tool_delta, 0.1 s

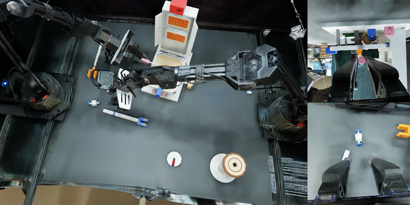R -162 754 321, -69 72 -4, -5 0 100, 37. L -31 709 467, 82 50 -29, 33 0 94, 13. Camera 802, 1 93 38, 100 -1 0

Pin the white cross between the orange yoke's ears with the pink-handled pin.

R508499499500502501501 L500500500500500500487
